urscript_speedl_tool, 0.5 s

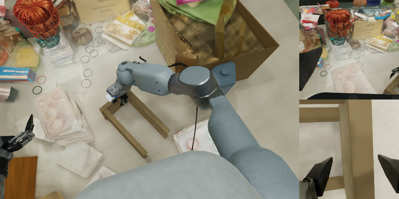R -177 1084 439, -29 96 -2, -68 -19 71, 69. L -419 650 213, -5 26 96, 100 -1 5, 101. Camera 1186, 0 93 38, 100 0 0

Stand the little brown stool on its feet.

speedl(in_tool([0.001, 0.001, 0.002, 0.00, 0.00, 0.00]), a=5) # right
rq_move(80) # right
speedl(in_tool([0.000, 0.000, 0.000, 0.00, 0.00, 0.00]), a=5) # left
rq_move(0) # left
